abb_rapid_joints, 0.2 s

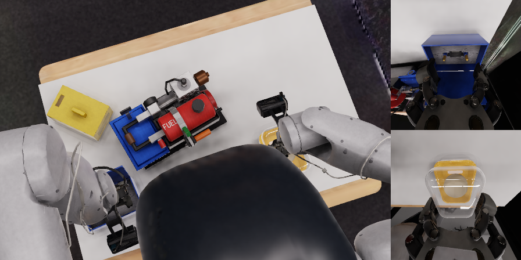R joints -68 -33 40 -113 -33 45 72, 255 -253 69, -1 0 -100, 4 -100 0, 98. L joints -28 -95 83 -115 77 -2 -7, 257 203 98, 0 0 -100, -12 99 0, 84. Camera 140 21 1270, 19 -6 -98, -29 -96 0
T_ROB_R: MoveAbsJ [-68.4,-33.1,39.9,-113.4,-33.1,45.5,72.5], vmax, fine, tool0;
T_ROB_R: g_MoveTo 98.0;
T_ROB_L: MoveAbsJ [-28.3,-94.9,83.0,-115.0,76.9,-2.2,-7.3], vmax, fine, tool0;
T_ROB_L: g_MoveTo 83.6;

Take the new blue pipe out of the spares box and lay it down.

T_ROB_R: g_MoveTo 82.5;
T_ROB_L: MoveAbsJ [-22.5,-95.3,83.6,-110.5,77.1,-1.8,-8.5], vmax, fine, tool0;
T_ROB_L: g_MoveTo 84.4;
